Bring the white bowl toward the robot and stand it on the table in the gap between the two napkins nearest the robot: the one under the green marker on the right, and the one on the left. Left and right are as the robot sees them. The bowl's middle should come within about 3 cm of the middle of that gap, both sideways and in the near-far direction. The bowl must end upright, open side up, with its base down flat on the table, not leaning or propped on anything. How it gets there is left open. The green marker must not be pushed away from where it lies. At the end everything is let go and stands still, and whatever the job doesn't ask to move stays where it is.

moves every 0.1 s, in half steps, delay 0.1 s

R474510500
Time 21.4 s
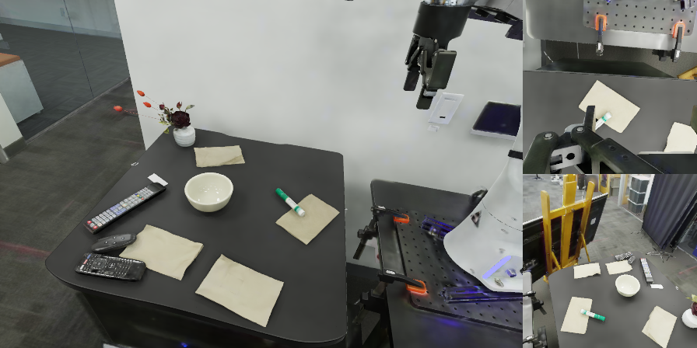C539 R579558383508600495486497401088e686486345

R447520500503500500500
R423532499506502501492
R408538495506502498492
R401540493506502498494
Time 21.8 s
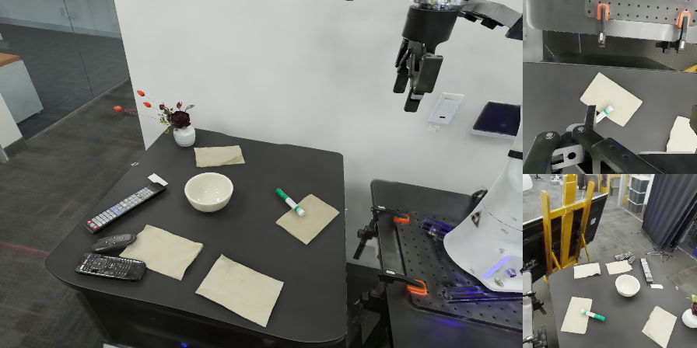C539 R573561384506600498486499401083e682483346

R424526493
R422522494502502499496
R415520495502504499500
R404524493503504500500
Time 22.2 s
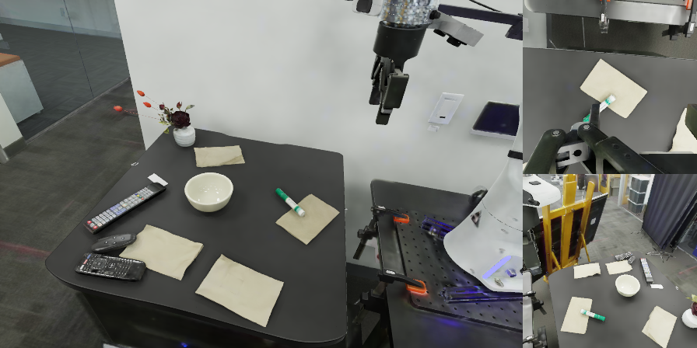C539 R562567384507600501486502401078e671477349

R424518493
R420522491502504499495
R415526492502504499495
R405530492503504500500
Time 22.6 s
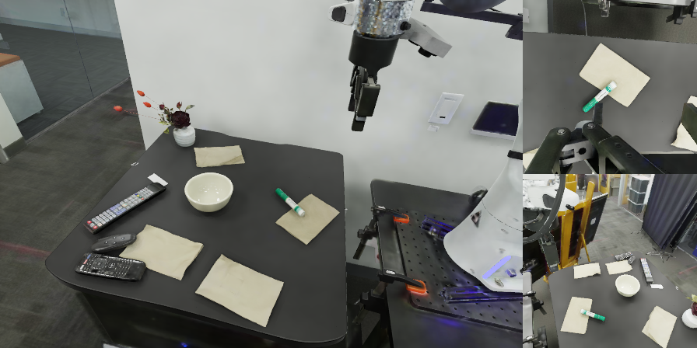C539 R552571384507600503486504401073e660472352

R423522492
R420526491502504499500
R414528493503504500500
R404532493
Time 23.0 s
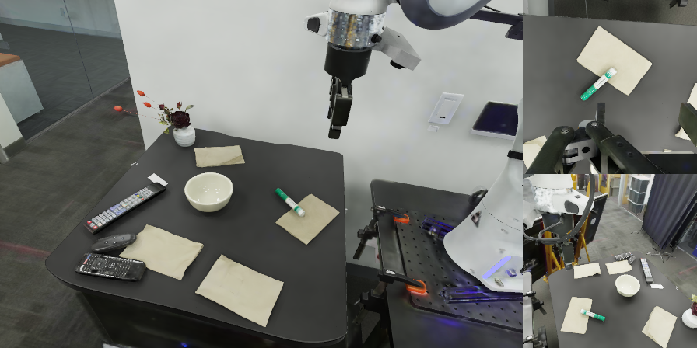C539 R542575384506600505485506401071e648470354

R424526493503502500500
R422530494504502499491
R415532495504504499491
R406534497507504499492
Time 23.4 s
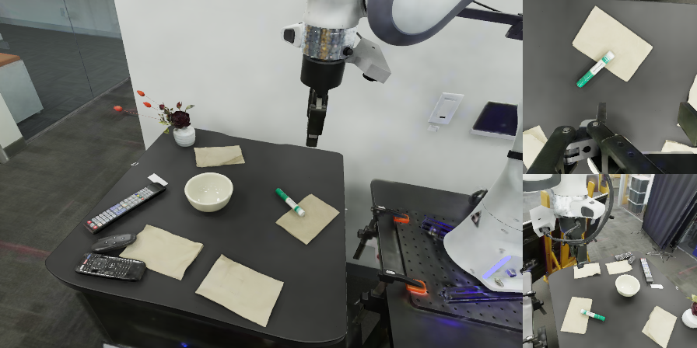C539 R532581383506600506484507401065e636469356

R423526499506502501500
R420530501507502499500
R417534504507502499500
R407538504510502500500
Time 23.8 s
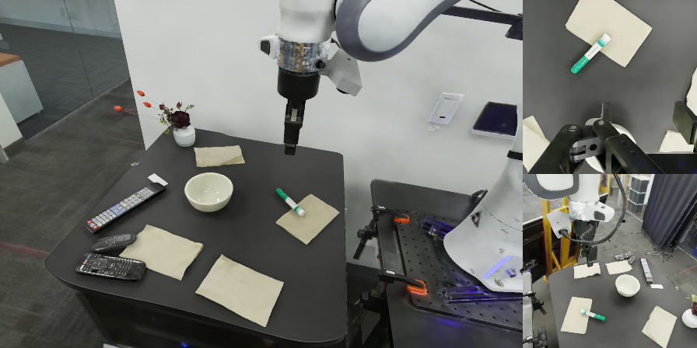C539 R521586382505600507483508402061e625470358

R424530503507502499500
R421534503507502499491
R417536504507502499491
R407540504510502500493
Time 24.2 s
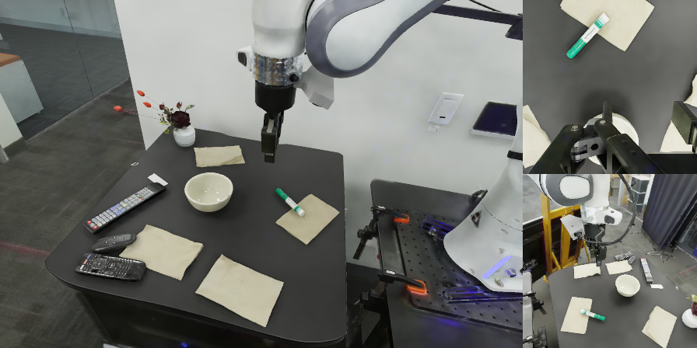C539 R511591382505599509483510402056e614472360

R426532502508502501500
R421536503508502501500
R417540504508502501500
R407542504508502501500
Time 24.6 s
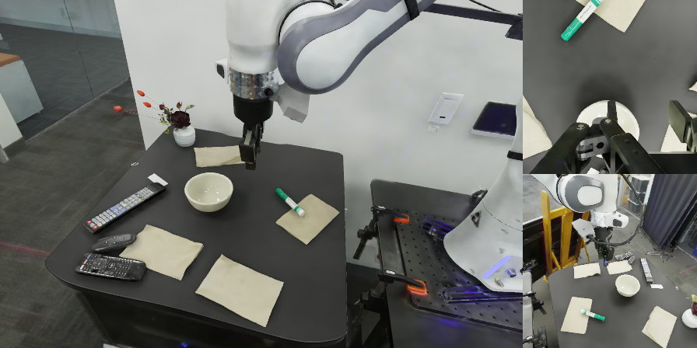C539 R502597382505599512482513402052e603476361

R426534502508502501500
R423540502508502501500
R420544504508502501500
R410548504508502501500
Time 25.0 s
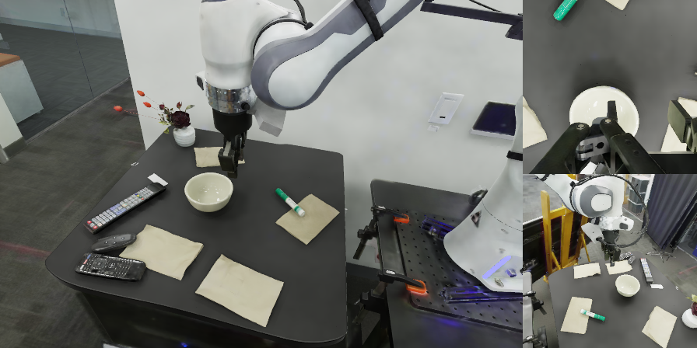C539 R492603382505599514482515403052e593481362

R426536506508502501500
R425544507508502501500
R423548509508502501500
R416554509510502503500
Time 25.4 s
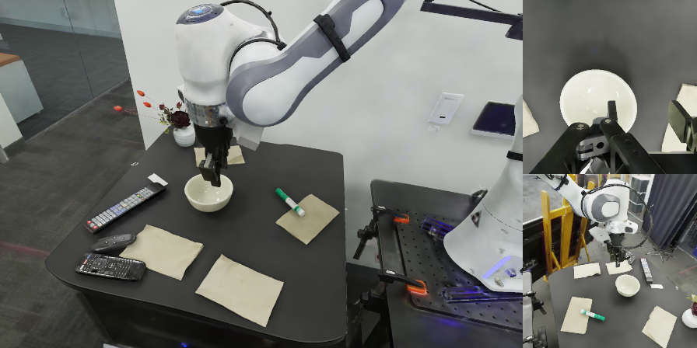C539 R483610382505599516481517403052e584488362

R430544511510502503500
R437544510508502501500
R444540513508500501500
R450536514506500501500
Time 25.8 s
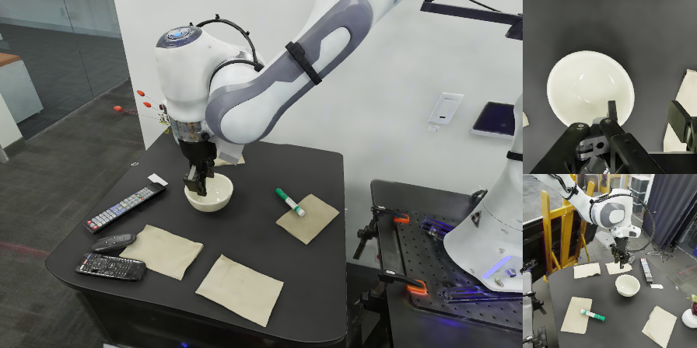C539 R475618382505598517481518404052e577495363

R455532514506500501500
R463524514506502501500
R470520513506502501500
R476516511506500501500
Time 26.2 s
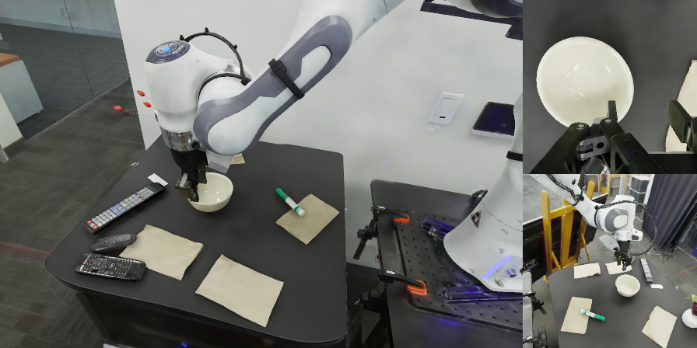C539 R471623382505598518481518404052e572500363

R480516510506500501500
R481516512506500501500
R481516512506500501500
R481516512507500502500
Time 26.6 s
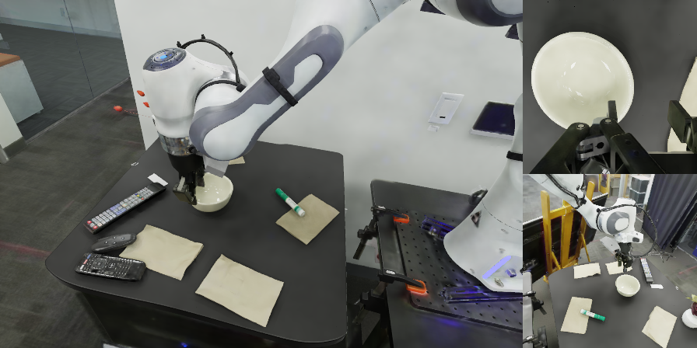C539 R470626383505598518481518404052e570503363

R483510511507500502500
R485504509507500502500
R486498508506500501500
R487496510
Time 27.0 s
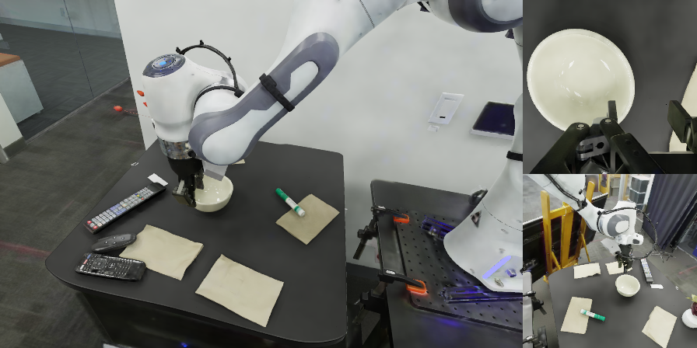C539 R469628383505598518481518404052e569504363

R489496509
R492496506
R495498504
hold
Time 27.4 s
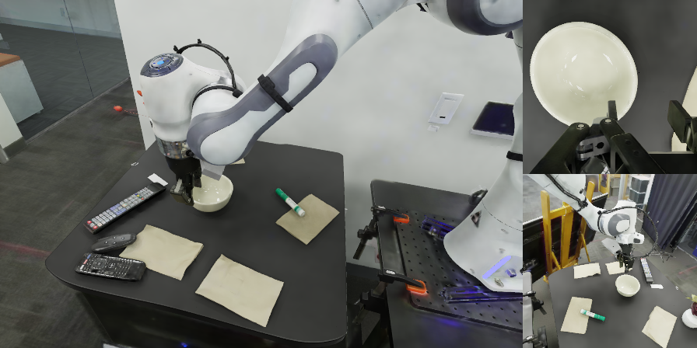C539 R467627384504598520481520404052e569505363

hold
R504500502
R506500501
R504498499
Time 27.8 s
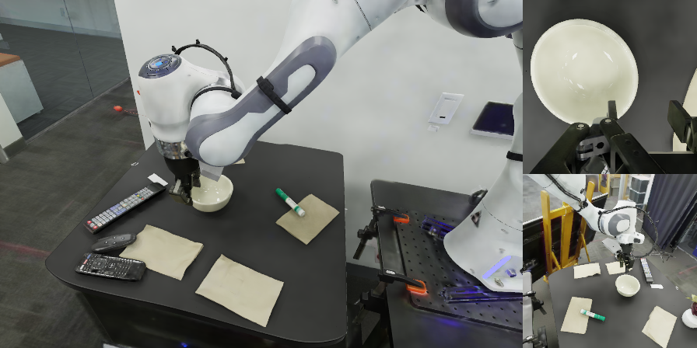C539 R467627384504598520481521404052e568505362

hold
hold
hold
R510516503500500500495
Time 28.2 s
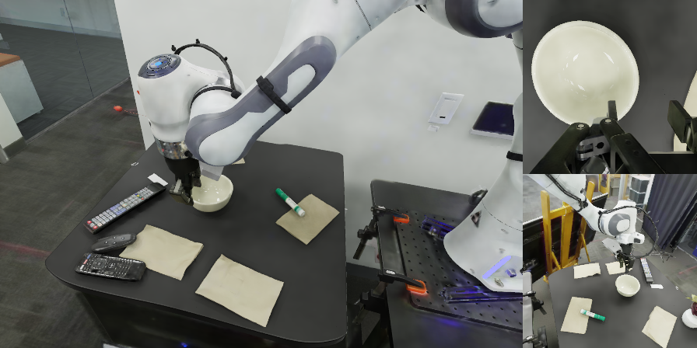C539 R467627384505598520481521404052e568505362

R518532507500500500495
R521558511498500501493
R521576514
R515578516
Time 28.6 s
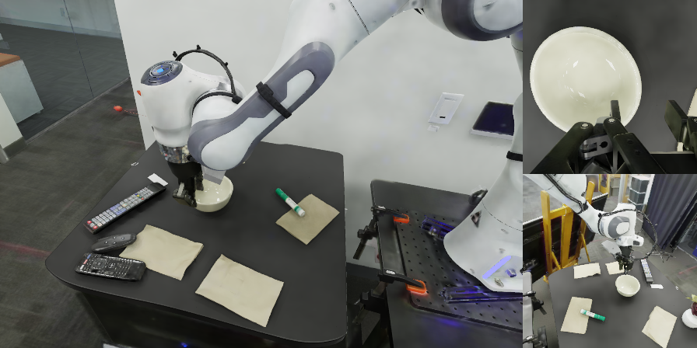C539 R469631385506598521481521404046e568507363

R511570514
R506550511
R501534507
R498516504499500506460
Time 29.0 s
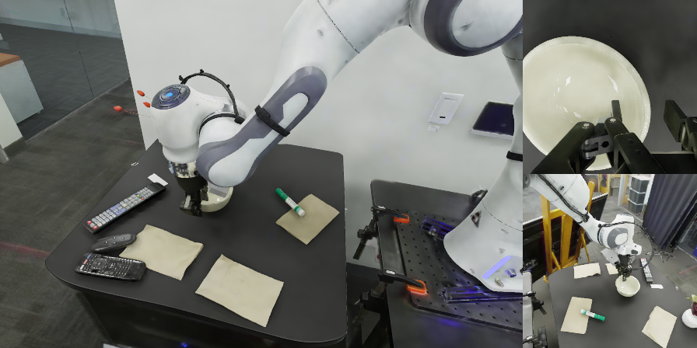C539 R471641387507598521481522404045e565511363

R495508504499500506460
R495504504499500506460
R495502504499500506466
R497504502498500504475
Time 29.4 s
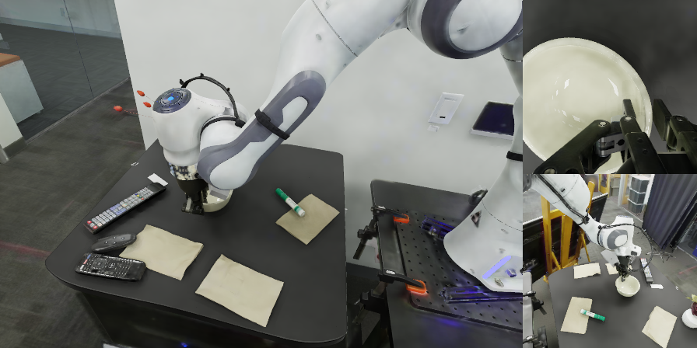C539 R471643387507598521481522404019e565512363

R497504502498500504485
R498504501498500504492
R500502503498500504492
R501502502497500502492
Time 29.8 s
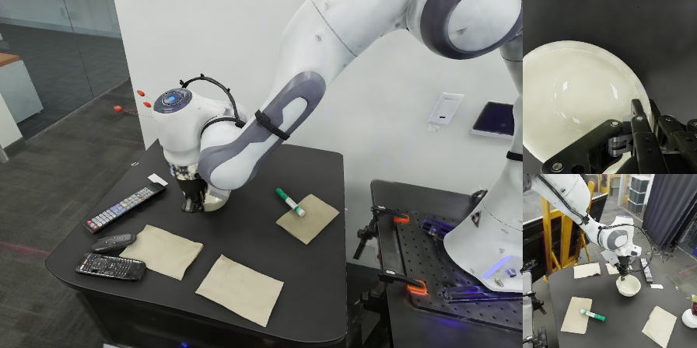C539 R470643387505598521480522404008e565512363

R504502499
R506502498
R508502497
R508502497
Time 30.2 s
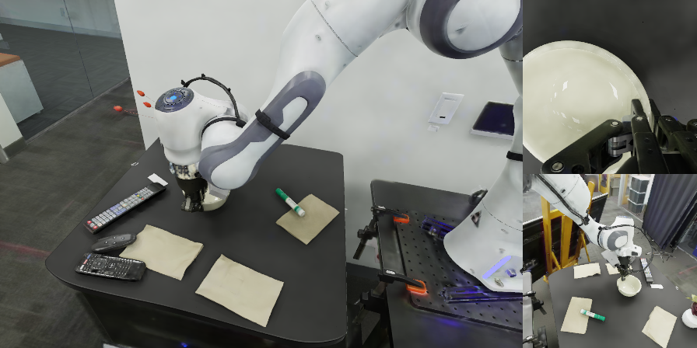C539 R470643388504598521480521404008e565511364

R508492497
R508480497
R512456493
R516434488
R519424483
R523422477
R523438480
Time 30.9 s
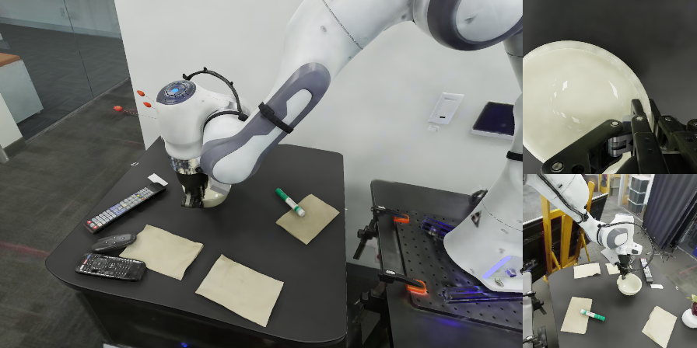C539 R470638388503598521480521404008e566509364

R523456484
R520468487
R517476489
R513476490
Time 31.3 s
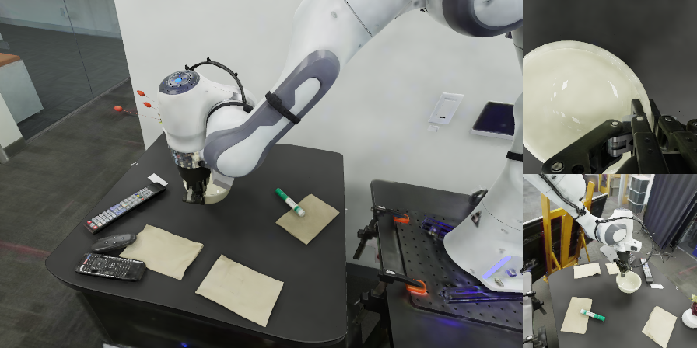C539 R472635387502598520480520404008e569505363

R511476491
R508476491
R507482492
R505490496
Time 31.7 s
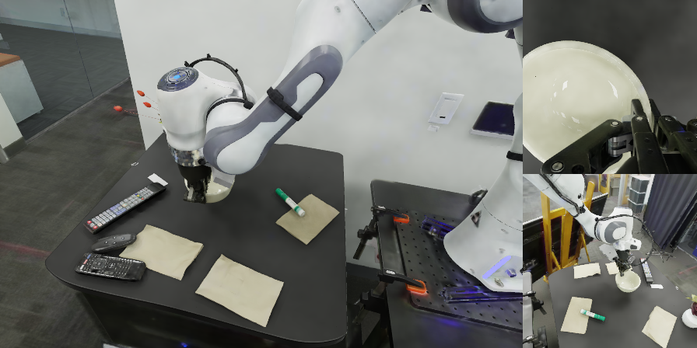C539 R473632386504598520480521404008e569504363

R503498498
R502504499
R499506498
R497504500
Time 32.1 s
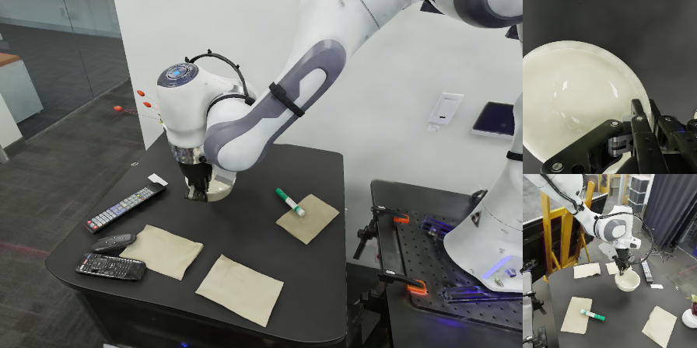C539 R474631385505598520480521404008e570503363

R496502501
R496502501
R496502501
R494502502
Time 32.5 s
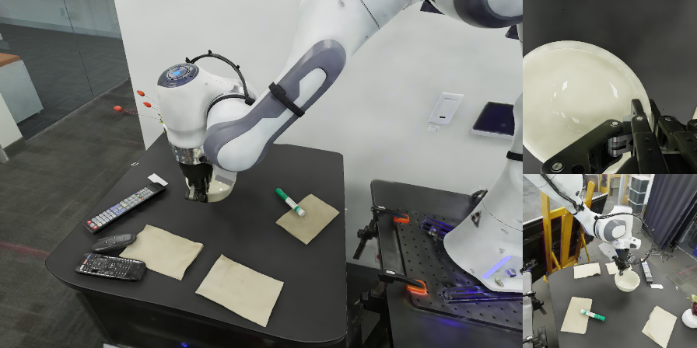C539 R474631385505598520480520404008e570503363

R494502502
R494502502
R494502502
R494502502
R494502502
R494502502
R496502501
R497504502
R497504502
R498504501
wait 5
R518498484
R537498466
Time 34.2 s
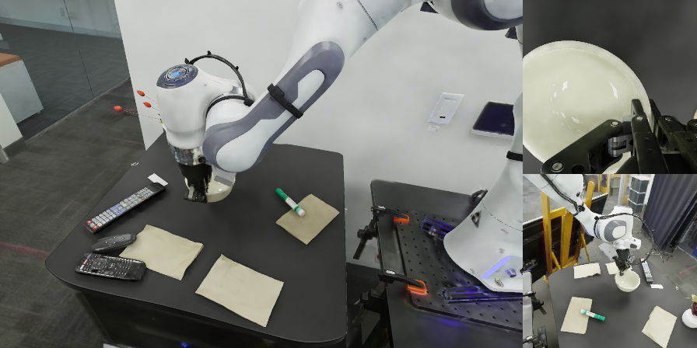C539 R473632385505598520480520404008e570503363

R562498450
R584494438
R591486437
R599480439
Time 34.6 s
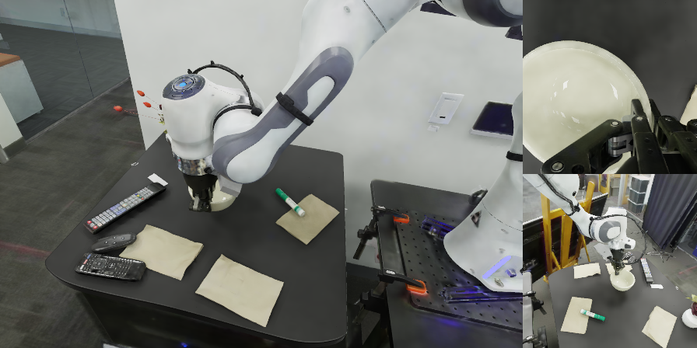C539 R478634378504598519482519404008e571501360

R603478441
R606478441
R588478457
R588480457
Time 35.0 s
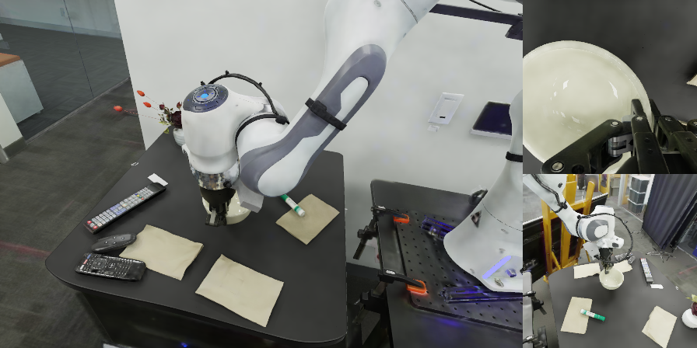C539 R488634368505598518481519404008e576495357

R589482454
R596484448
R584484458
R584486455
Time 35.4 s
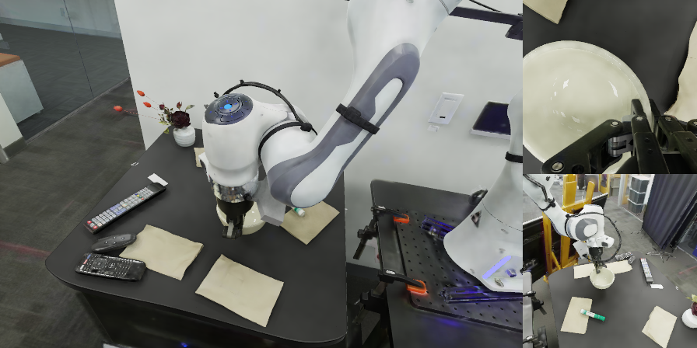C539 R498634361505598518481519404007e581490354

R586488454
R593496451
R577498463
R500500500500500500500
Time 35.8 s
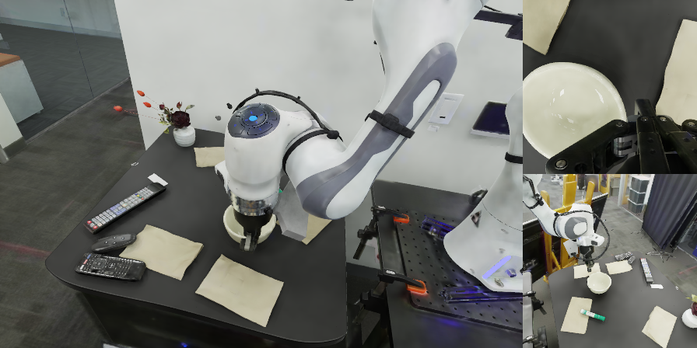C539 R506634353505598519481519404000e585487352

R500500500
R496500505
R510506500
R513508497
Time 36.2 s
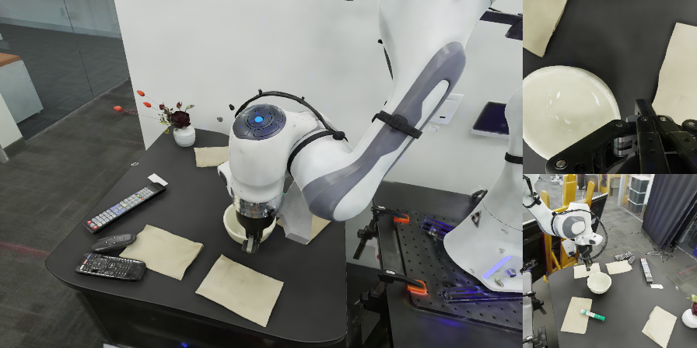C539 R506633352504598519480519404000e586486351

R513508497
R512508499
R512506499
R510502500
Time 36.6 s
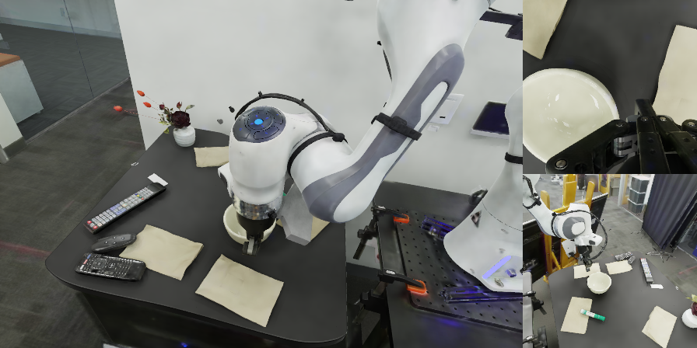C539 R507634352505598519481519404000e586486351

R507500502
R504498502
R502496503
R501496502
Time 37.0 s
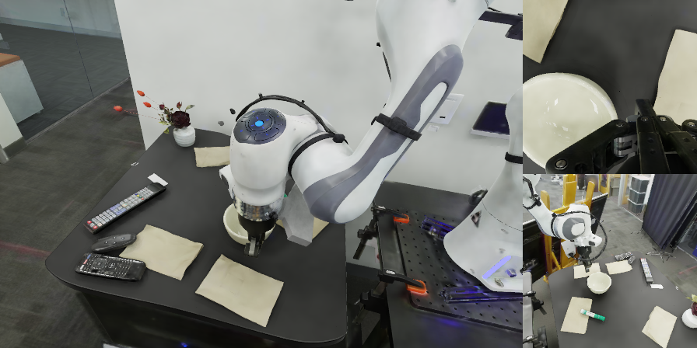C539 R508634352505598518481519404000e585486352

R501496502
R500496500
R500496500
R495488504500502500540
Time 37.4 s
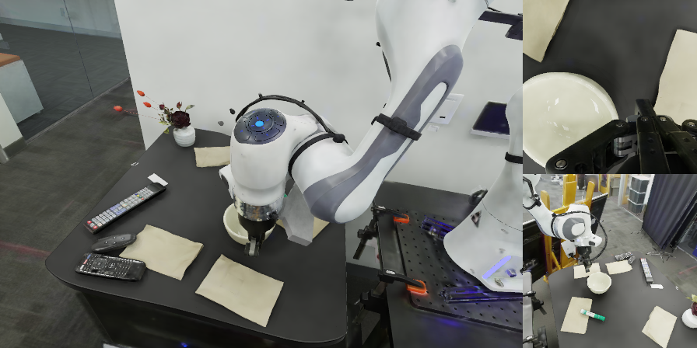C539 R508634352505598518481519404000e585486352

R489478509502502499540
R476474521502500499540
R462472529502500499537
R460496533502500499526
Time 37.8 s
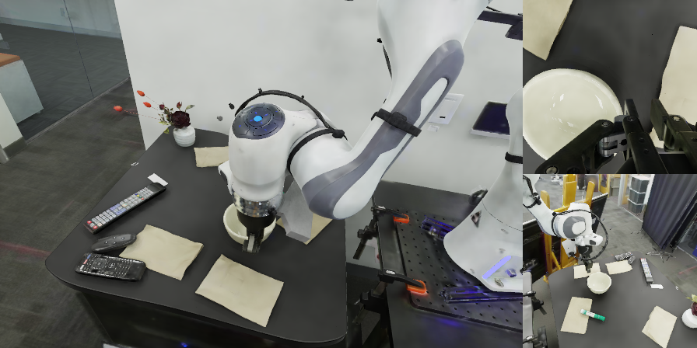C539 R506632354505598519480520404024e586486352

R464522533502498499517
R475550527500496497507
R480570523
R479574519
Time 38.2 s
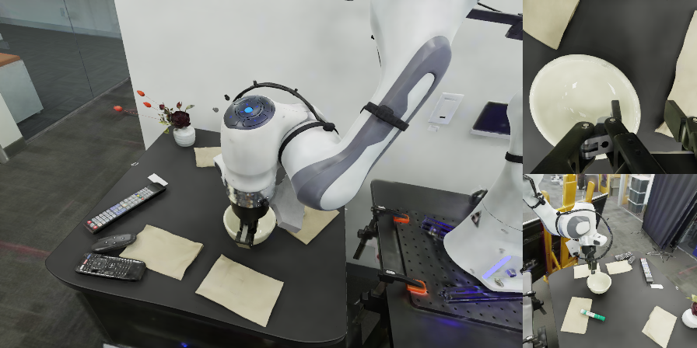C539 R504633358506598520479520404045e584487354

R478570517
R477556516
R477542513
R476528508502496503460
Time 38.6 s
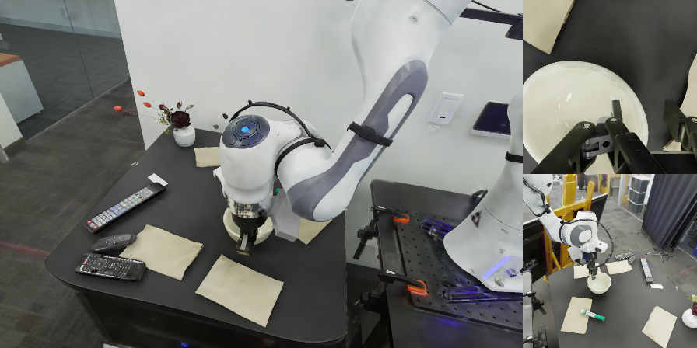C539 R504641360507598519480520404044e580491354

R476518508502496503460
R478514507502498503460
R479512506500498503467
R479512506500498503477
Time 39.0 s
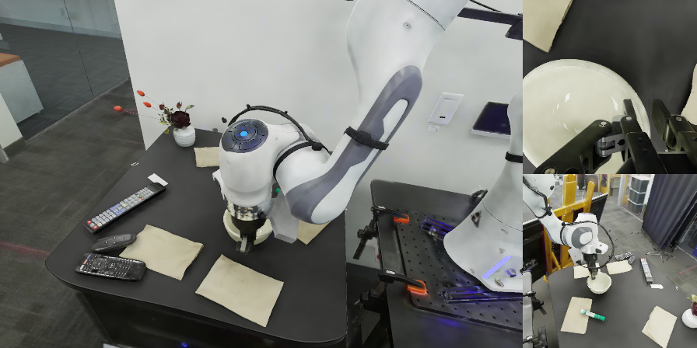C539 R504642360507598520481521404018e578493354

R481512505500498503486
R490516500500498500492
R493514501500498500492
R494514499500498500492
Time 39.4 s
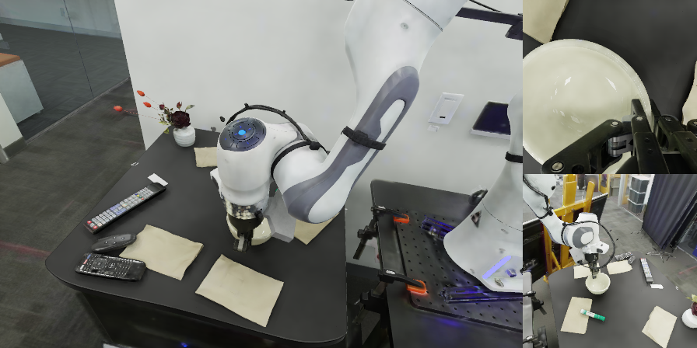C539 R502642361506598520480521404008e578493354

R494514499
R494514499
R494514499
R494514499
R494506499
R494498499
R498480497
R499464496
R502456493
R508450491
R510454490
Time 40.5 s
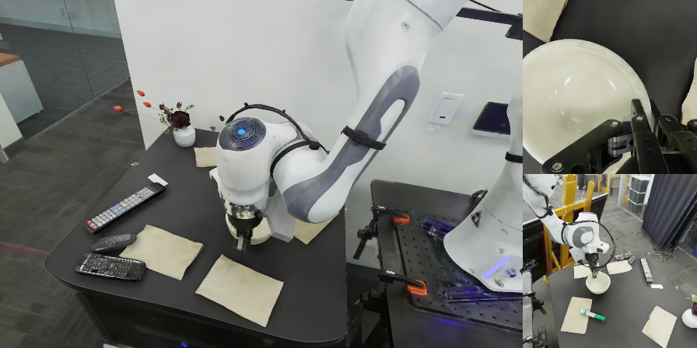C539 R502641361505598520481521404008e578493354

R514460492
R518466494
R519470495
R519470495
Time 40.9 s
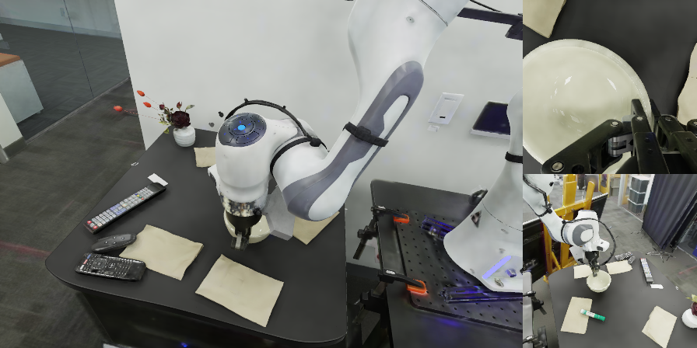C539 R501640360504598520481521404008e579492354

R516472495
R511478494
R508488497
R504498499
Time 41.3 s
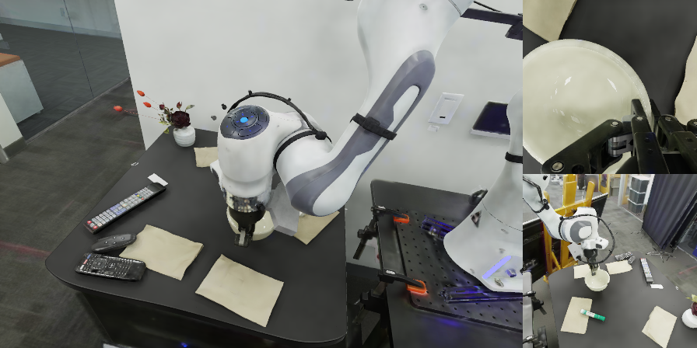C539 R503636360505598520481521404007e582489353

R500504500
R497506502
R494506502
R494506502
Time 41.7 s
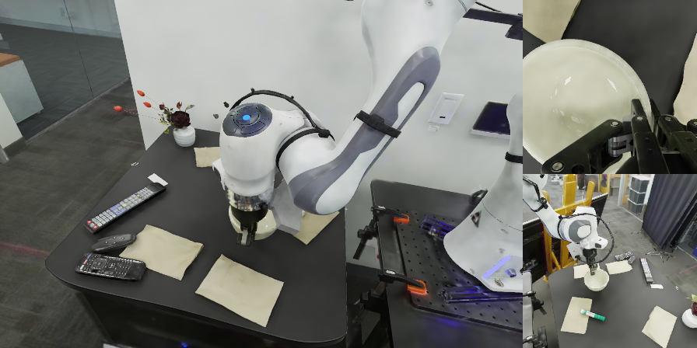C539 R504635359506598520481521404007e583489353

R494506502
R494506502
R494506502
R494506502
R493504501
R493504501
R492502499
R493502501
R494500499
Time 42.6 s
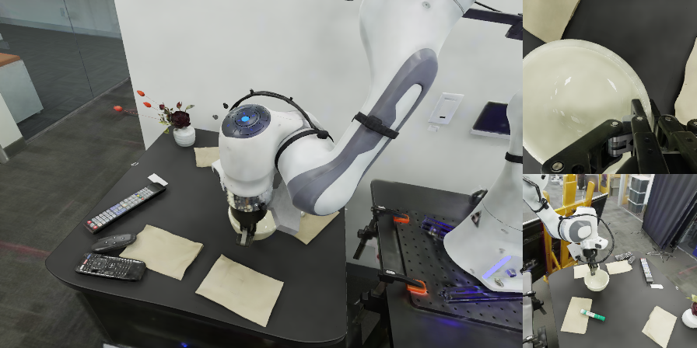C539 R503636360506598520481521404007e582489353

hold
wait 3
R517500487
R532500473499500498492
R556500454499500496492
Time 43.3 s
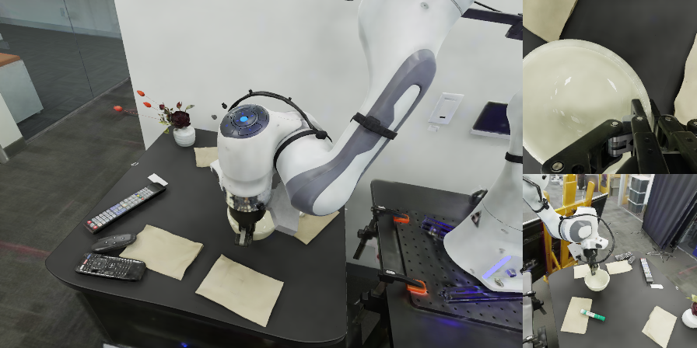C539 R503636359506598520481521404007e582489353

R570498443498502494492
R568492445498502494492
R566490451
R561490461
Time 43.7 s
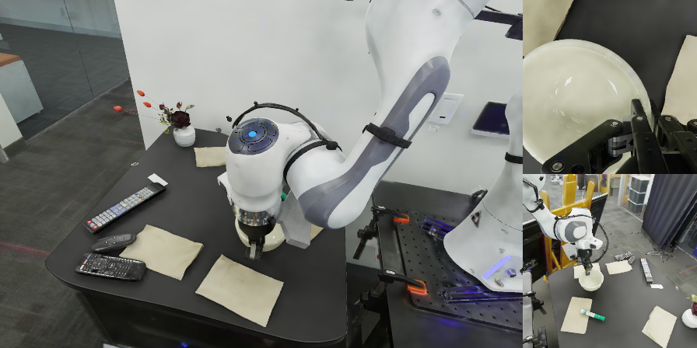C539 R509638353509598519484521403007e583489351

R556492467
R548492473498506501492
R537498479
R529500485
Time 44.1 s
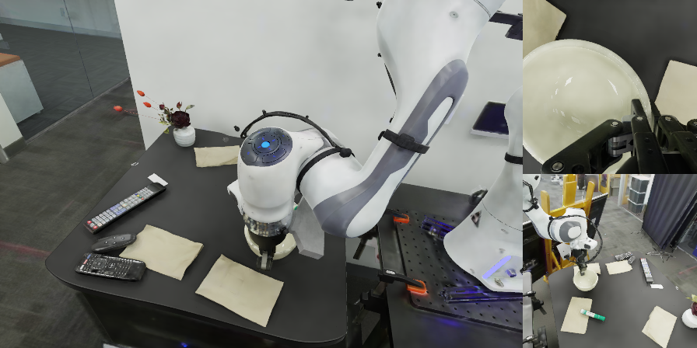C539 R515639349510598519484521403007e584488350

R526504488
R521506488
R520506490
R517510489
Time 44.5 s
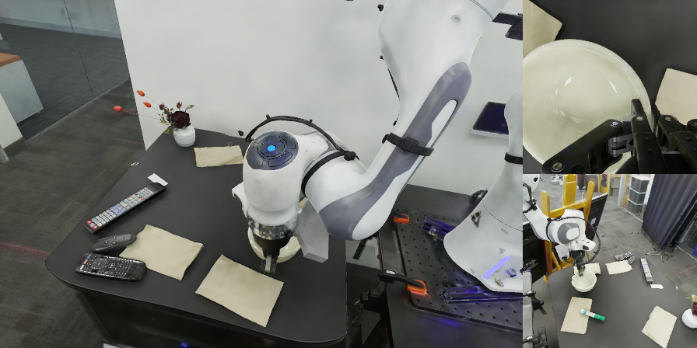C539 R517641348510598518483520403007e584487350

R514512492
R512510493
R512506493
R511502494
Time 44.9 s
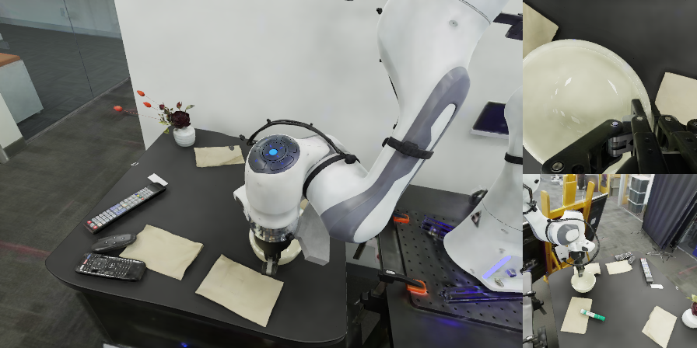C539 R517642347510598518483519403007e584488349

R509500495
R509500495
R509500495
R509500495
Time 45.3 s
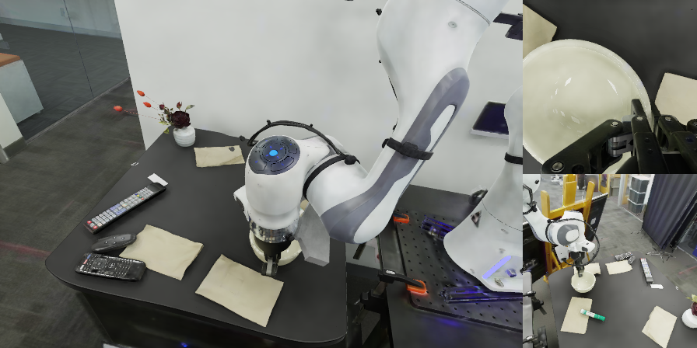C539 R517642347510598518482519404007e583488349

R510500497
R509500498
R509498498
R507498499
